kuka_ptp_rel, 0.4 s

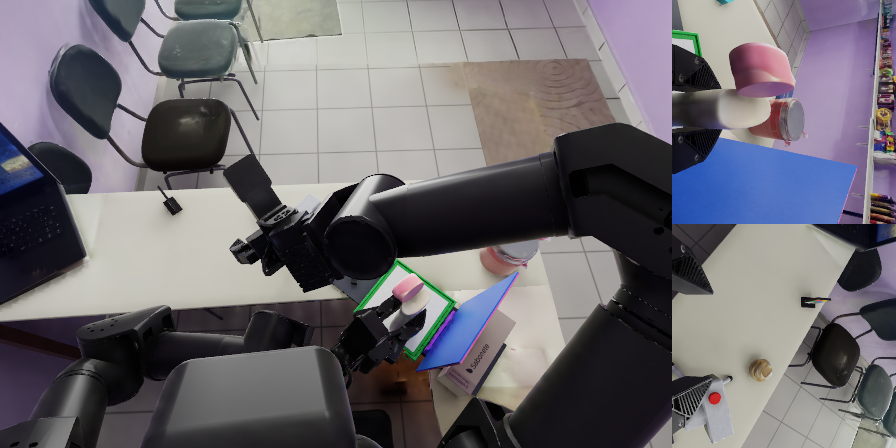R joints 41 -150 -58 -132 -152 10 -41, 391 50 277, 48 36 -80, 60 -80 0, 73. L joints -43 21 -85 -131 60 34 53, 276 -227 161, 54 -75 -39, -81 -58 -1, 29. Camera 81 -72 919, 45 -2 -89, -4 -100 0

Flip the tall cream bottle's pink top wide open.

R: GRIP(73.8)
L: PTP_REL {A1 0.32, A2 0.22, A3 -0.61, A4 0.62, A5 -1.12, A6 -0.78, A7 -0.65}
L: GRIP(0.0)
